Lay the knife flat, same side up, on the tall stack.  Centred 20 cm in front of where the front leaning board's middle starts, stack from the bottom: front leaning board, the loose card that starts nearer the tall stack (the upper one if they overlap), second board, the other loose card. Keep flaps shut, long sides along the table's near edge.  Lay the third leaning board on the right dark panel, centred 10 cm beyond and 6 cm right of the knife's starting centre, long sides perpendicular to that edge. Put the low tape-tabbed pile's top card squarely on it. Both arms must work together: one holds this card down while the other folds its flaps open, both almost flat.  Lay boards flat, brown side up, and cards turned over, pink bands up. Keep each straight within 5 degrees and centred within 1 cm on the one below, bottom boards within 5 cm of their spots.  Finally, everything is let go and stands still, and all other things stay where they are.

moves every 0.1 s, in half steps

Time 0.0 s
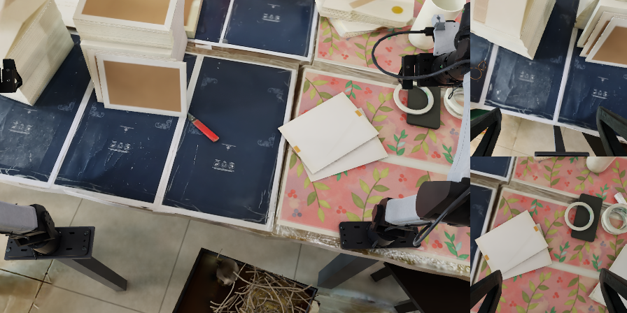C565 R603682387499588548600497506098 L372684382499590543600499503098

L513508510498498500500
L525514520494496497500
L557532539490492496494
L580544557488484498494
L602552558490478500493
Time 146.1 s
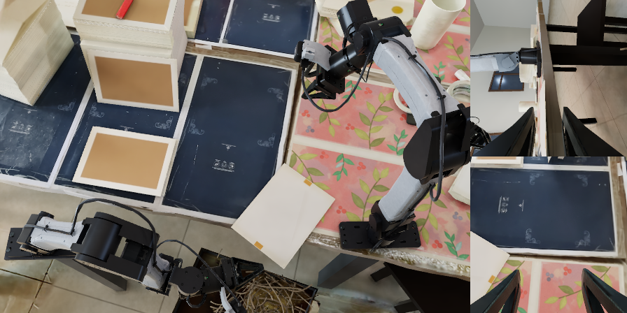C565 R543706396443582507512500599062 L519755296595515526487599491030

L515502519
L523504524
L526506526
L524508526
L521506519
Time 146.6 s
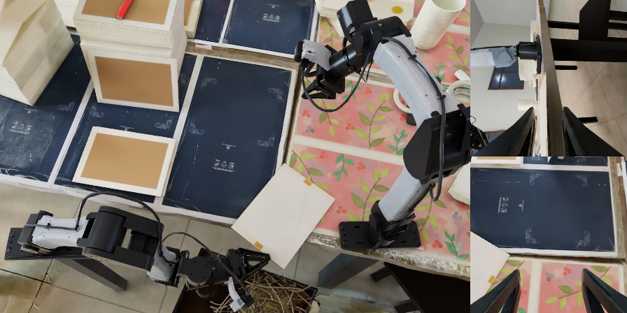C565 R543706396443582507512500599062 L524756302595514528488599490030

L520506517
L515506508
L511506506
L506504499500502500486
L502504498500502500486
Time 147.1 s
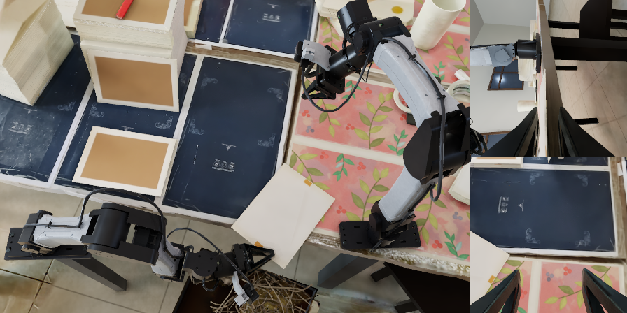C565 R543706396443582507512500599062 L526756304595514527488599490020

L500504498500500500493
L501504496
L500504498
hold
L500502498500500500490
L500500498500500498490
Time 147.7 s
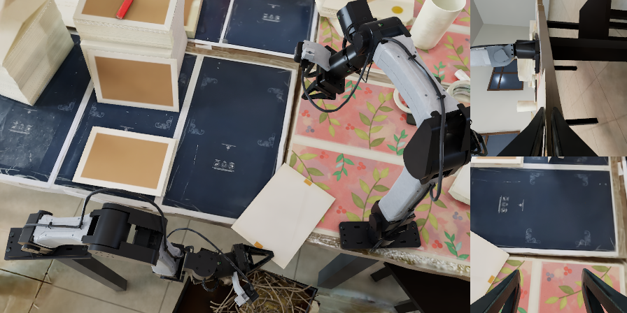C565 R543706396443582507512500599062 L526757304595515527488599490007

hold
hold
hold
hold
L498500498500500500495
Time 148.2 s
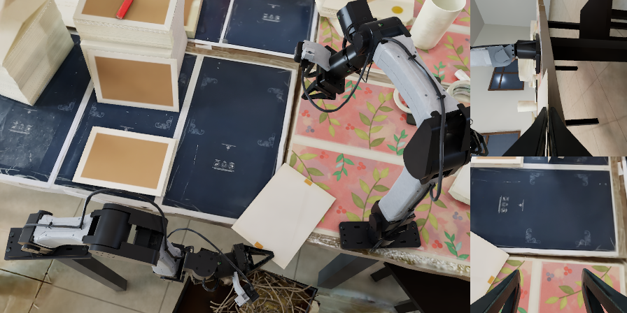C565 R543706396443582507512500599062 L526756304595513527489599491004

L498500498500500500495
L498504498
L498506500
L498506500
L498506500
L498506500
L498506502
L498506502
L498506500
L498506500
L498504500
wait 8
L498494502
L498488502
L500464500508502503497
L500440500517502505497
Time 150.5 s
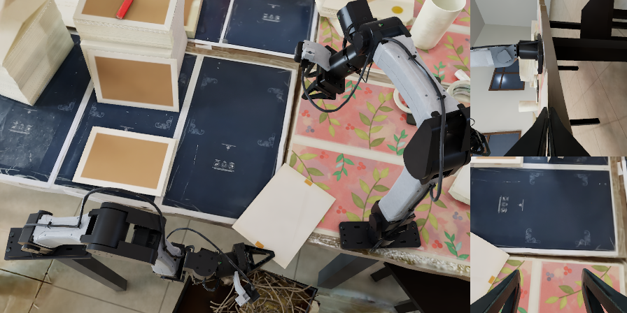C565 R543706396443582507512500599062 L526755304595515527487599492003

L500398500549506510497
L499364504577508512497
L487328516583506503497
L477308531576504492498
L457310554552496478498
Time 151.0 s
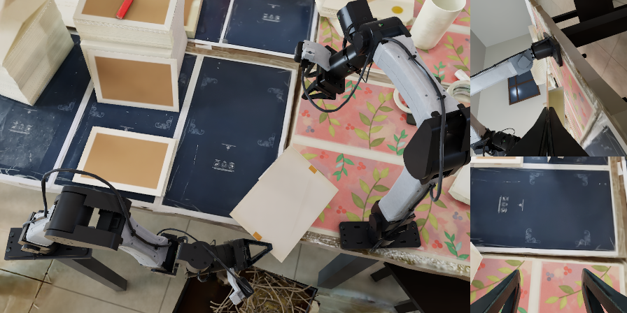C565 R543706396443582507512500599062 L523736307594515529477594525002

L442318572533490469498
L428332576518488462498
L418336572510488459498
L407344567507488457498
L399348565505486456498
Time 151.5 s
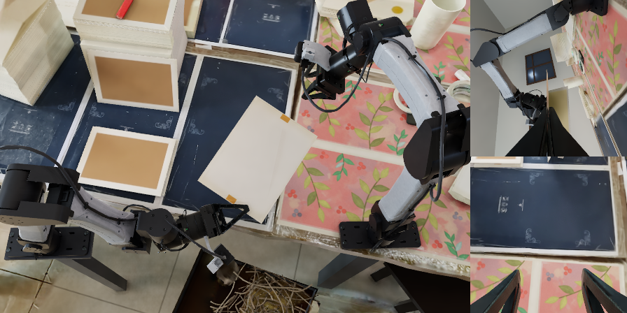C565 R543706396443582507512500599062 L507711322592496538493596528002

L396364561497488455498
L394374560489492454498
L412402559458502447498
L429422556432512441498
L448444551405524433498
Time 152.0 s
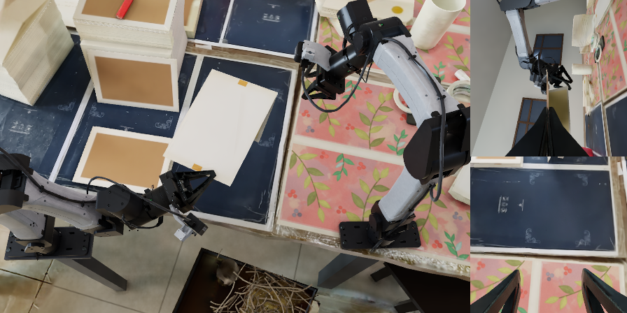C565 R543706396443582507512500599062 L490697335587484546517598502002

L454452548388532426498
L456456546377536420498
L457454544371538417498
L455456540369540415498
L456460538369540415498
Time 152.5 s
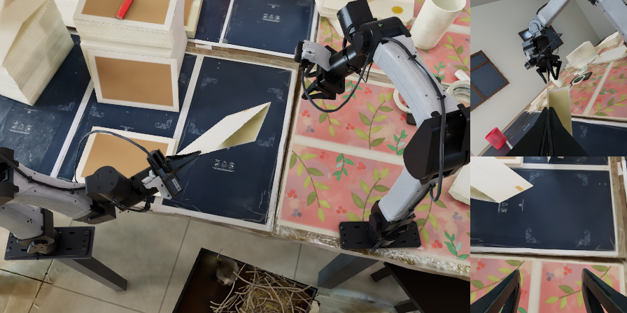C565 R543706396443582507512500599062 L483696346587484547548552430002

L456466536369540415498
L456466534369540415498
L469464517410530438498
L482460501452520458498
L489460492484512475498
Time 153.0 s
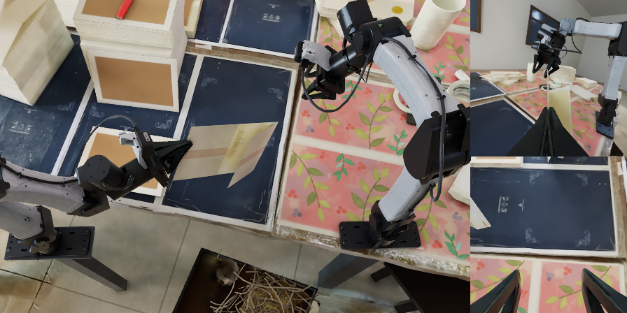C565 R543706396443582507512500599062 L477696352588484546542478412002

L489462494500506484498
L488462496508502487498
L488462498512500490498
L490466496511498492498
L494478499509498495498
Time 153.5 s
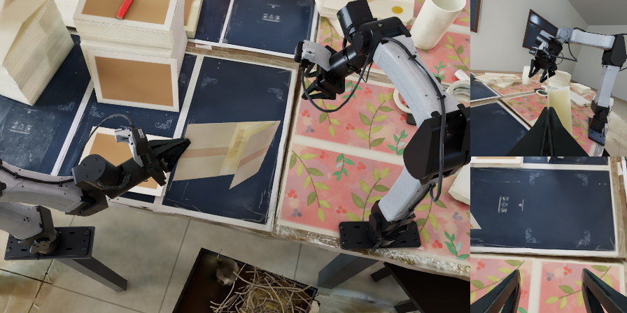C565 R543706396443582507512500599062 L476692352587480544539474412002

L498488500508498499498
L500496500
L500496500
hold
hold
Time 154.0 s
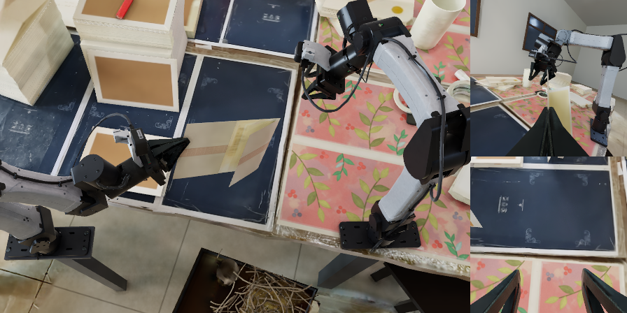C565 R543706396443582507512500599062 L476692352587479544539477411002

hold
hold
L486500514459510477498
L471504528420522457498
L462508535386532438498
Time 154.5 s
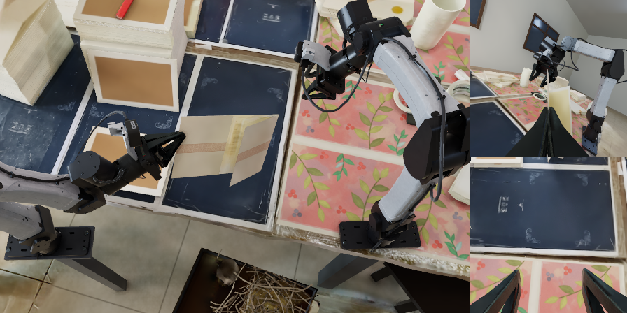C565 R543706396443582507512500599062 L473690356586476546533456416002

L463516531369540429498
L466522525364544426498
L464524523360544424498
L452530523376538438498
L439536527394532455498
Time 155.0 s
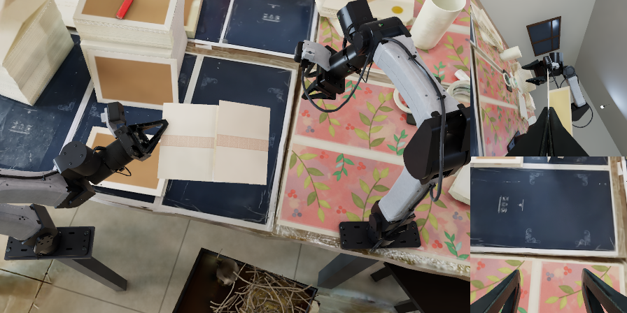C565 R543706396443582507512500599062 L462694365583477550491405472002

L419544526427524485498
L410550520457520505498
R483504503 L407552512478520523498
R467510505502498502500 L414556505491522533498
R422522504503498505500 L417556501500524536498
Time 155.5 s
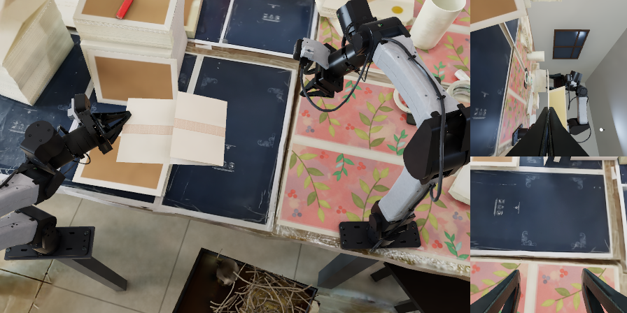C565 R541706399442581511512496599062 L437705376583500556500400500002

R383536496501496506500 L417552501506526539498
R357544480497498508500 L421544502510528540498
R354554473491502507500 L424520506521528538498
R356560460487504508500 L429506511527528537498
R358560452484506510500 L433506516531526535498
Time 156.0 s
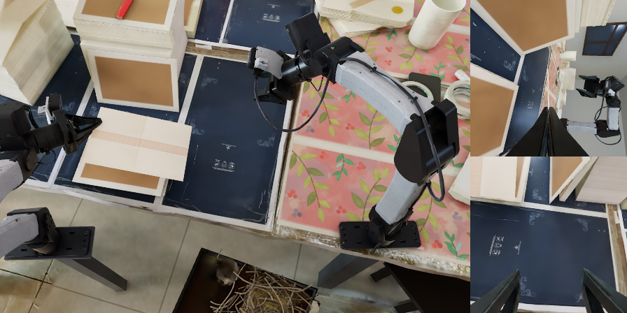C565 R511708395432572514507488599062 L417719379583526549524403511002

R362556436482506509500 L442506519536526532498
R365554429482506511500 L448510520536522530498
R375552420480504511500 L467520517533518521498
R384550415478504511500 L484528514530514515498
R414548428479504505500 L497526508519512507498
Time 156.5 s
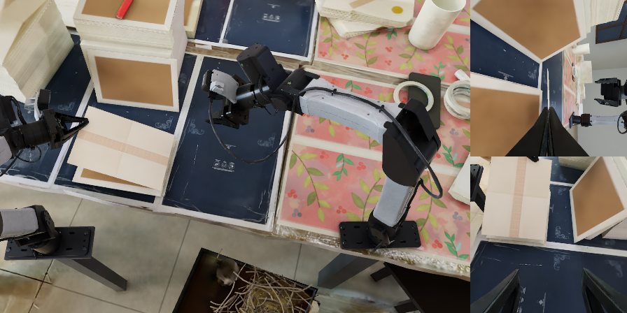C565 R483711380421561509506493600062 L408724382583532546539408495002

R440546444482506501500 L502526498508508501498
R468542471486506496500 L505522493
R484540487489506494500 L505514491497504495498
R489538494493504493500 L505510493495504495498
R491536495495502493500 L505510493495502495498
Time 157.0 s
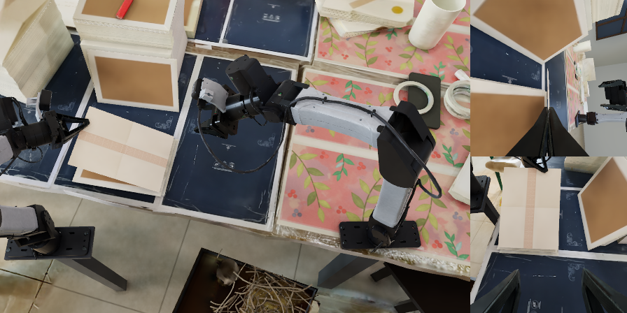C565 R479712376420560508509498600062 L408726383583532546540409490002

R491536493495500493500 L505508493495502495498
R491538493495500493500 L505508493495502495498
R493530493497500493500 L503506494495502495498
R495518493 L503506494494502497498
R496504497 L503504496
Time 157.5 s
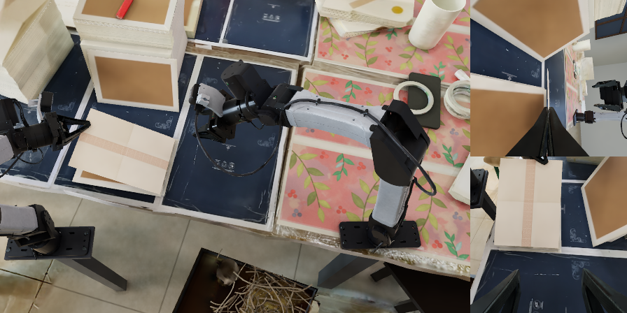C565 R478716375422562507509499600062 L408727382584531545539408492002

hold
hold
hold
L498502502
L496504501
L493508505
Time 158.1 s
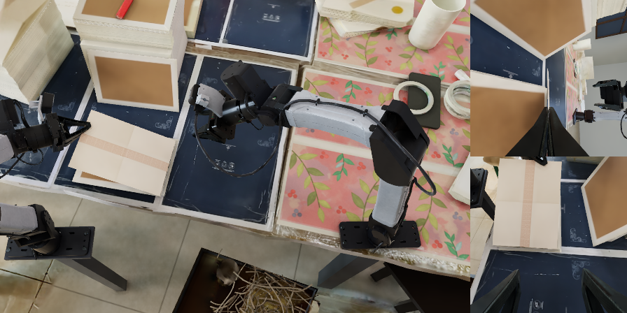C565 R478717375422562507509499600062 L408729381584532544538408493002

L491510507504500503498
L493508507
L495506507
L497502506506498503514
L497502504504498503505
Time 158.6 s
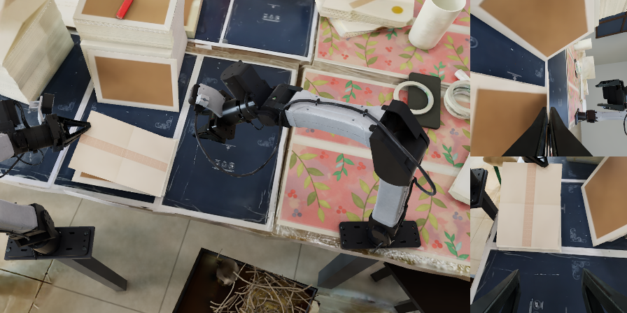C565 R478717375422562507509499600062 L407730382584532544539408492007

L498502502500498502506
L496502501
L496502501500498502517
L496502501500498502514
L498506502500498502524
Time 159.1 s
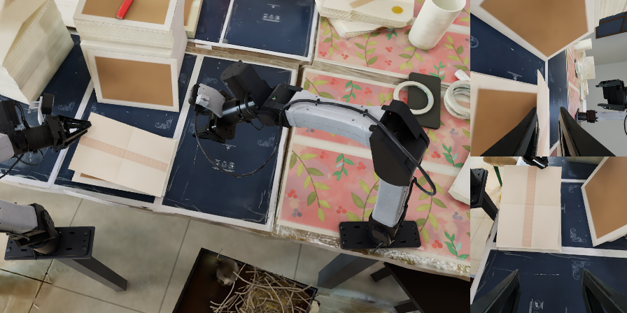C565 R478717375422562507509499600062 L407730382584532544539408492029

L498508502500498502518
L498510502500498500527
L498514502498498500519
L498516500496498499525
L498518500496498499518
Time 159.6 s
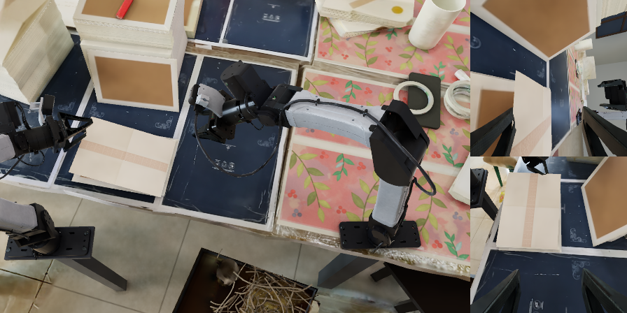C565 R478717375422562507509499600062 L407732382584531544539408491072

L496522501498498500519
L496528501498498500512
L492530501498498500512
L490530500498496500507
L479518503500492500505
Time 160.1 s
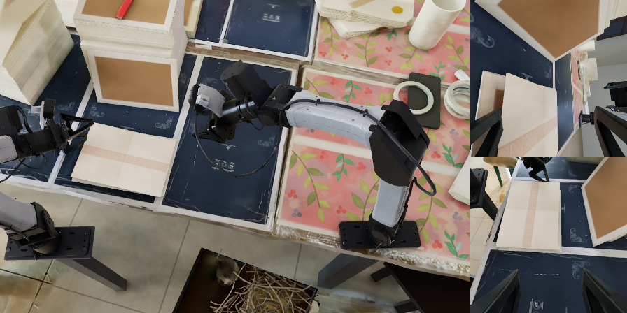C565 R478717375422562507509499600062 L406737383583532546539408493094

L471510504500490500500
L463500506500486500500
L460494508500486500500
L467474507500488500500
L474452508504492503500
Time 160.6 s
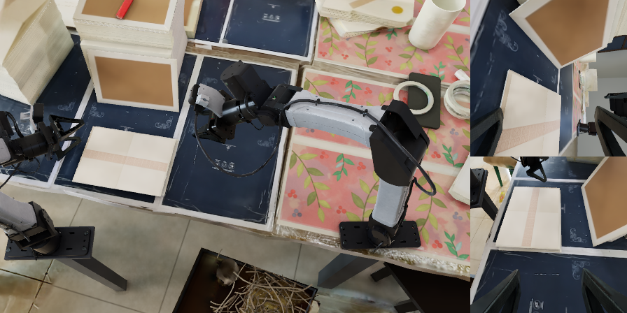C565 R478717375422562507509499600062 L399738382579533552537407502095

L496428516508500513500
L513416520510506524500
L545430507505516543500
L574450495501524561500
L578460478505526576500
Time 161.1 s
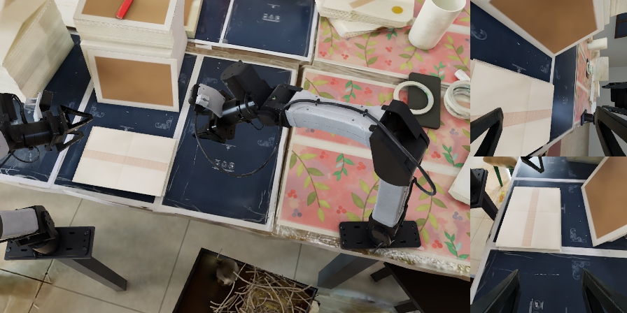C565 R478717375422562507509499600062 L410726379578549540553415500095

L568462466511524585500
L544454450523520589500
L525446445531518588500
L495434441541514585500
L475424439550514581500
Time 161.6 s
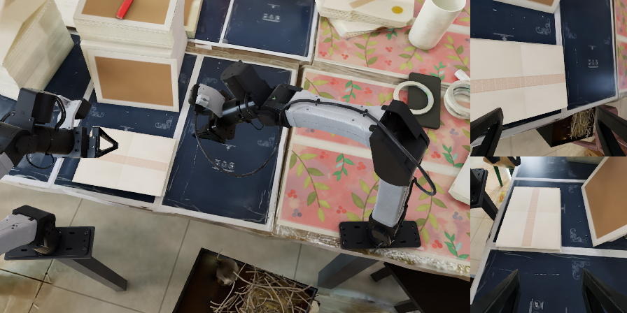C565 R478717375422562507509499600062 L423718359553580528585454473095

L447414447558510572500
L432406457563508562500
L432418479558502545500
L439428499550496530500
L457452514533490519500
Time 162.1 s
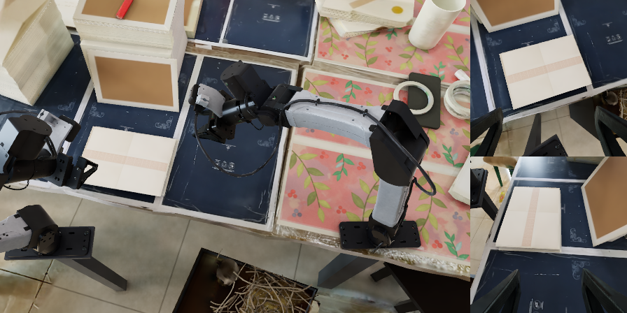C565 R478717375422562507509499600062 L415706347531583546588493453095

L473464516523490510500
L483470516517492505500
L488474510512494500500
L493474509510494500500
L493474507510496498500
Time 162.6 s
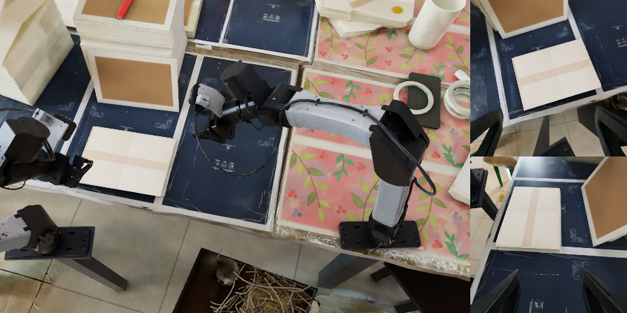C565 R478717375422562507509499600062 L413704348527581552589499455095

L495480505509496497500
L495488503504498499500
L500494502
hold
hold
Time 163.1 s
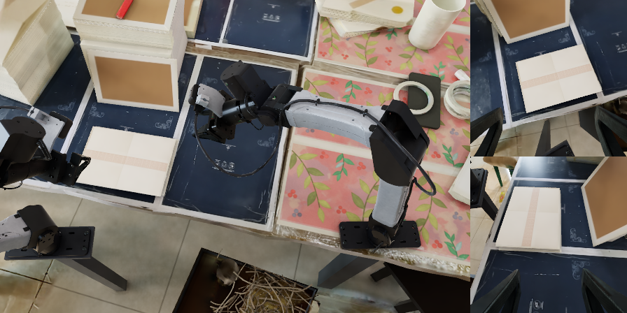C565 R478717375422562507509499600062 L412702349527579554590499456095

hold
R493504517493502507494
R485508532488506512494
R479526570472512526487
R482536606456518538489
R502554632443520544483
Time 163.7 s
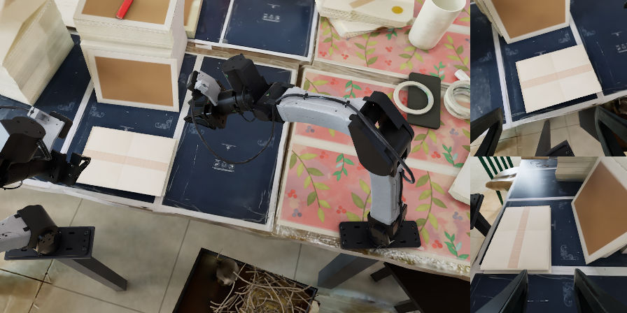C565 R471720388412547509514508599044 L412702349527579554590499456095

R519564628434514545487
R521562600437506539486
R514556579443498532492
R484540548458494522495
R459526532470494514500
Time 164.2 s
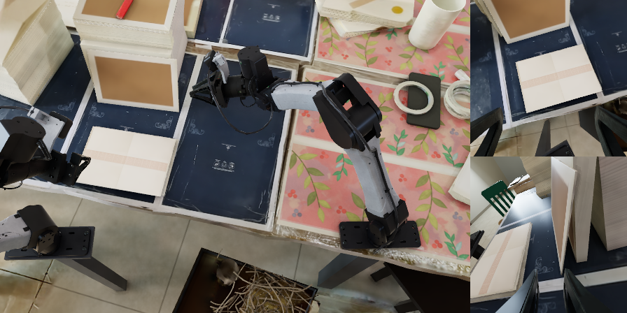C565 R471733410404527504515538591027 L412702349527579554590499456095

R459514518481496507500
R466506513488498502500
R480504501492498501500
R491504495494498499500
R499508496494498499500
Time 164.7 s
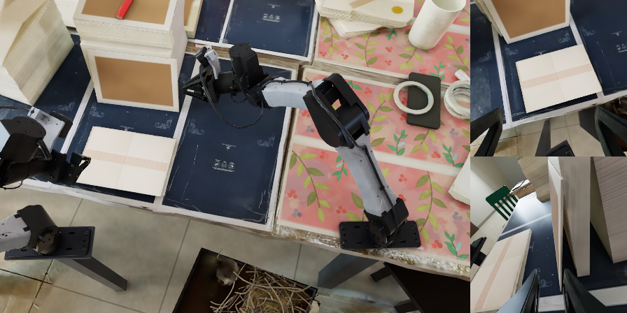C565 R466733413403524503513542590027 L412702349527579554590499456095

R500510498494500499500
R500510498494500499500
R503508496494500499500
R502508498
R500506498
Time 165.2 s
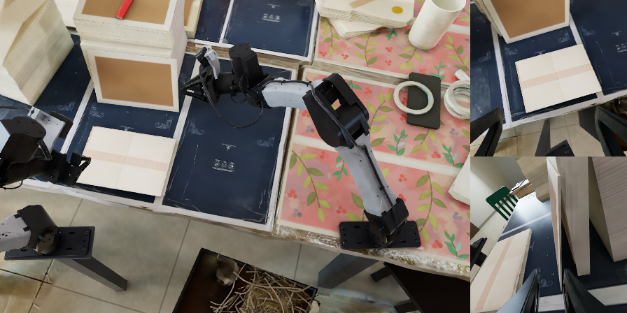C565 R466734413403525502513544589027 L412702349527579554590499456095

R500506498
hold
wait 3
R496500499
R492500501
R482500501
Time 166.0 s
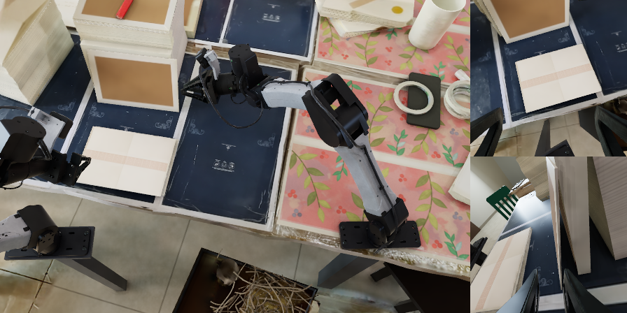C565 R465735413403525502513544589027 L412702349527579554590499456095

R469500503
R465500503498500498500
R465500505
R474498508
R482496511
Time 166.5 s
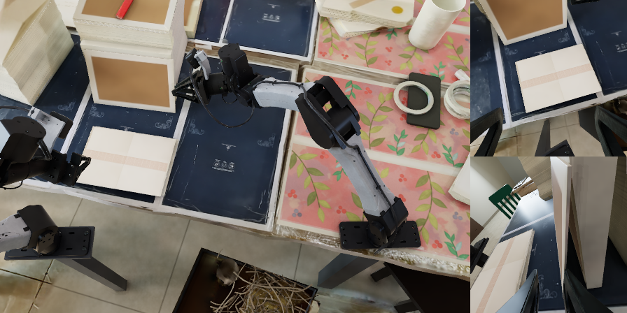C565 R459735412403525499511546588027 L412702349527579554590499456095

R490498511502506498488
R495498509502506498488
R497500508502506498494
R497500508
R497500508
R497500508
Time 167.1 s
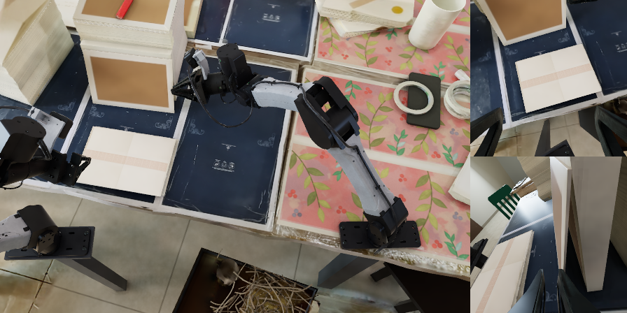C565 R458735412403525500512545588016 L412702349527579554590499456095

R497498508500504498492
R499498506500502500492
R499498504
hold
hold
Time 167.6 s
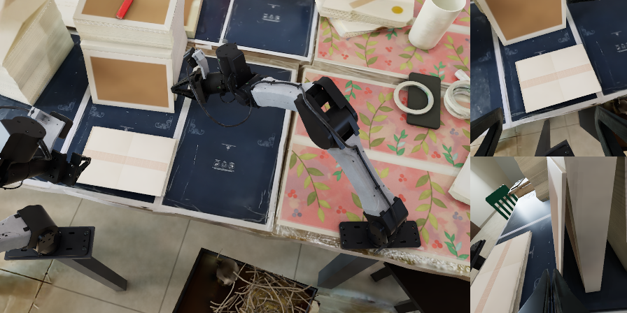C565 R458735413403526501513545588006 L412702349527579554590499456095

hold
R500498500500500500494
R500498500500500500494
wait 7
R506500501
R510500500
R518504499502500500514
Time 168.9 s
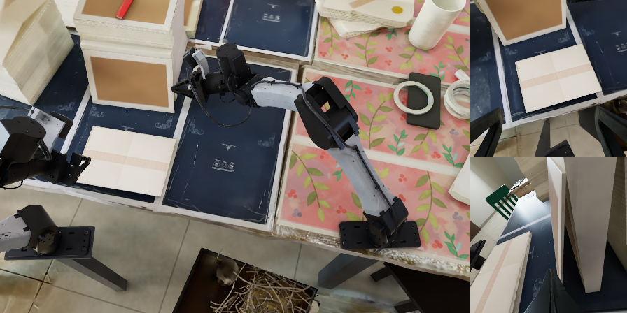C565 R458735413403525501513545588002 L412702349527579554590499456095

R524508500504500501507
R525520498508500501512
R520522499512498502507
R514516502510498502507
R508520503506498499500
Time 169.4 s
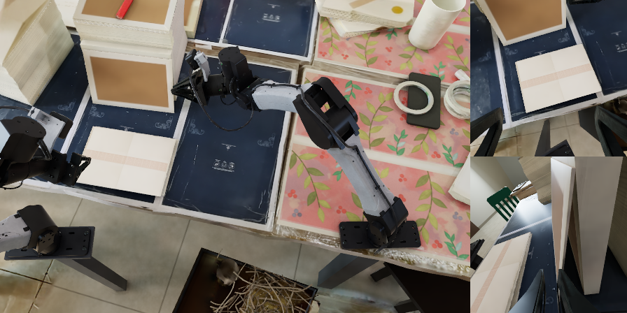C565 R458735413402522502511541591016 L412702349527579554590499456095

R508524503
R506524503
R506520503
R506512503
R505504505
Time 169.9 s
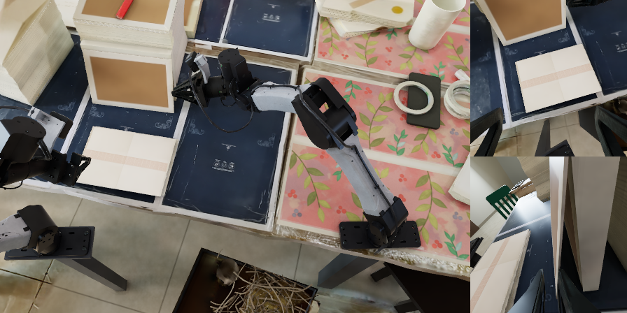C565 R458738412403523502511541591016 L412702349527580554590499456095

R505504505
R505504505
R506504503
R504504503
R504504503
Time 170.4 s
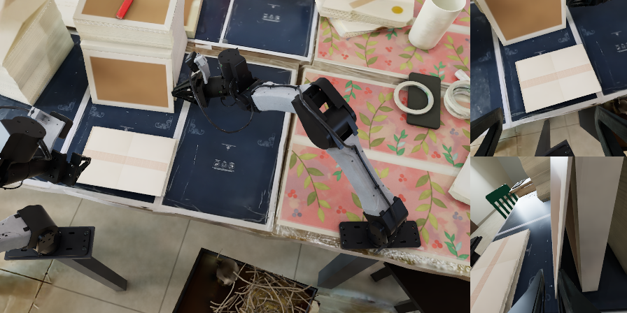C565 R458738412403523502511539591016 L412702349527580554590499456095

R504504503
R504504503
R504502503
hold
hold
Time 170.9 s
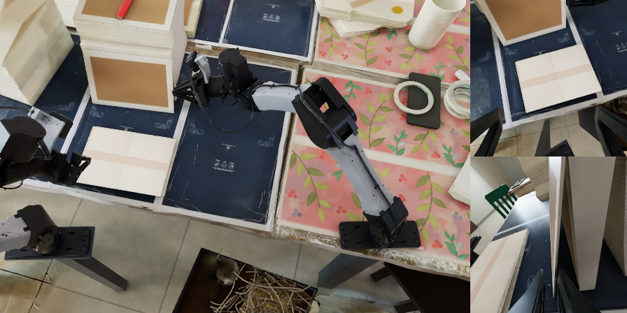C565 R459738413403523502511539591016 L412702349527580554590499456095

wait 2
R500502500
R500504502
R499504504
R499502506
R499496506
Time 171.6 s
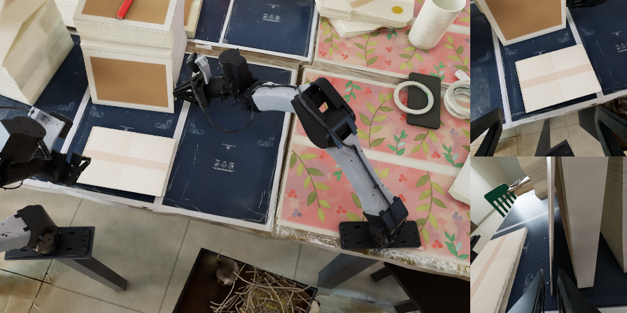C565 R459740413403524502511540591016 L412702349527580554590499456095

R497492504
R498492502
R498492502
R498494502
R498496500
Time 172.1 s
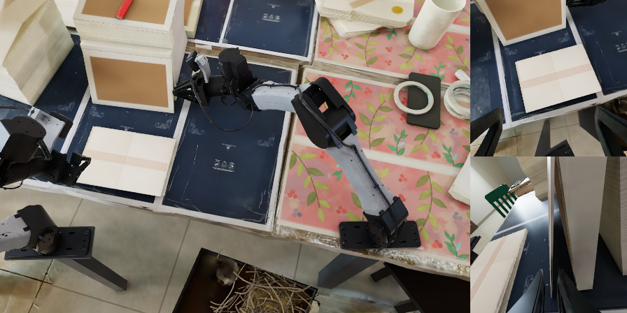C565 R459739414403523502511540591016 L412702349527580554590499456095

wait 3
R498500500
R494500501
R486500502
R478500501
R472500498
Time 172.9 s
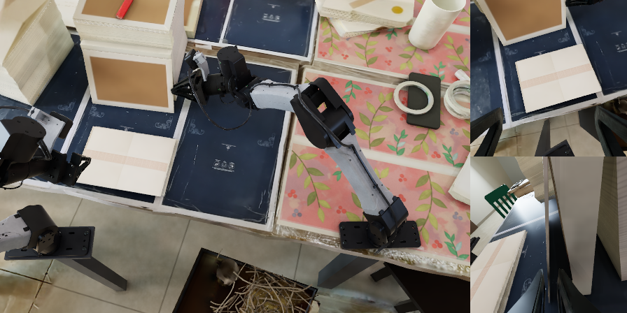C565 R457738415403523502511539591016 L412702349527580554590499456095

R470498497
R472498496
R473498490
R478500488500502500494
R483502491498502498494
